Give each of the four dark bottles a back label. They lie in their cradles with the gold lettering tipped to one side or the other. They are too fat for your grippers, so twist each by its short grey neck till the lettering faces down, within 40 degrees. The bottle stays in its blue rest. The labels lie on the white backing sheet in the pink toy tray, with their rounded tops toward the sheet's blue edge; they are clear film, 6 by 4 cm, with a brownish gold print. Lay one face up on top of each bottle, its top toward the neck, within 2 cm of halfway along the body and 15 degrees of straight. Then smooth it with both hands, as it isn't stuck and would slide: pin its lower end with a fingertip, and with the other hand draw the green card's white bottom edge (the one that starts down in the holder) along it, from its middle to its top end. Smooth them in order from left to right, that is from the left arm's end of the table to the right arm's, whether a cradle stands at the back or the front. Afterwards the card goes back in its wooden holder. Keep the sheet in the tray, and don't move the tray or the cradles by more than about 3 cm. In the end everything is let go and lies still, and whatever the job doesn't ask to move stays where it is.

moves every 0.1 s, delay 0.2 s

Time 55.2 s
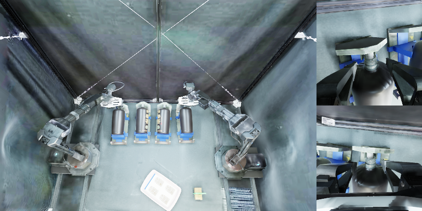C564 R546787391482596519402483491048 L436787389534592519594468489047

hold
R500500499500499500464 L500500500500500500464
R500501499500499500464 L500500500500500500464
R500500500500500500477 L500500500500500500477
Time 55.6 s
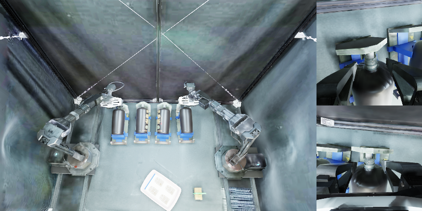C564 R546788391482596519402483492042 L436787389534592519594468489041

R500501500499500500489 L500500499500500500489
R500501499499500499489 L500500499500500500489
R500501499499500499489 L501500500500500500489
hold
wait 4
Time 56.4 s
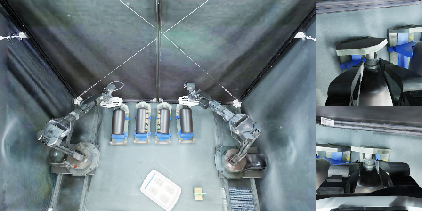C564 R546787391482596519402483491024 L436787389534592519594468489024

hold
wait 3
R499501500500501498490 L500500500500499504490
R499501500501501496490 L500500500500498507490
R499500500501503488490 L502500500501497518490
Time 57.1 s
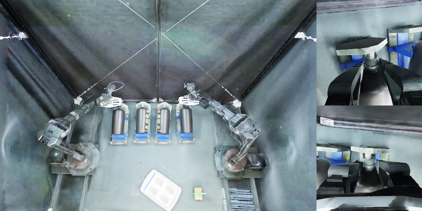C564 R546787391482597519402484491024 L435787389533592519594468490024

R499499500502504481490 L502500500501496526490
R499497500503506470490 L504498500501496535490
R499495499503507463490 L504496500501495539490
R498494499504507461490 L504495500501494541490
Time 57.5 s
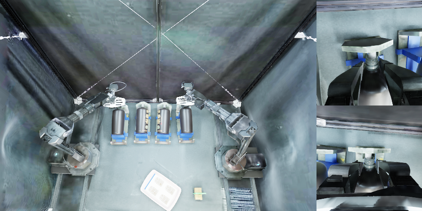C564 R546788391500598520400501496024 L435787389510597521599490497024

R497491499504507462490 L504493500501494540490
R497492499504505472490 L503494500501495532490
R498492499503504481490 L503494500501497523490
R499492500502502491490 L502496500501498513490
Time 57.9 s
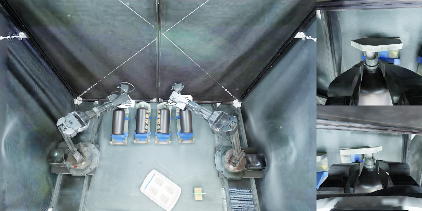C564 R546787391548585519413549505024 L436786388460589521591540506024

R499493500502501496490 L502496500501500506490
R499494500502500499525 L501497500501500503525
R499493500502500500525 L501497500501501502525
R499494501502499500518 L502497501501501501517
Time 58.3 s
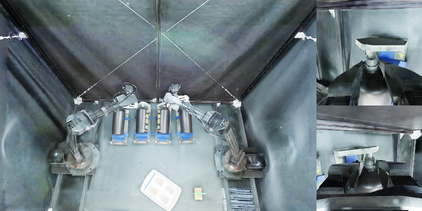C564 R546787390556581519417555507027 L436786388451585520587549508027

R499494502 L501497503
R500494502 L500498502
R500495501 L500499502
R499495501
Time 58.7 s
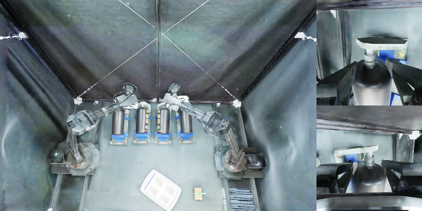C564 R546786390556580519418556507048 L436785388450584521586550507047

R499494500 L501499500
R498494499 L502497500
R496490499500500504500 L504494498499500498500
R494489497500499506500 L505490497499501496500
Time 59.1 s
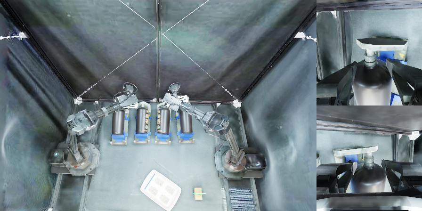C564 R545785390556580520417556507048 L437785389450584521586550507047

R488479495499496518500 L511477490500506488500
R484472493497492529500 L517463483501510481500
R474475494496489536500 L528465463500521482500
R469484498496489539500 L537477445497530488500
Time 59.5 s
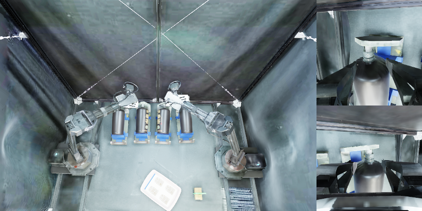C564 R541780389543587522410544504048 L439781387457588522590543504047

R463494500496491540500 L544492432494537492500
R459500500496493541500 L545501428492539494500
R455506501496496541500 L542506428491539495500
R452510502497499541500 L542509429491539496500
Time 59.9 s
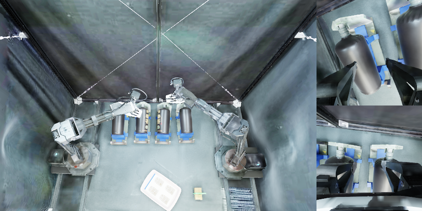C564 R529773388495597522400497491048 L453773369480593530590529468047

R463518503497502531500 L541512429491540496500
R475524503496504521500 L541514429491540496500
R489521502497504510500 L541515430491539496500
R497519502497503504500 L541518429491538496500
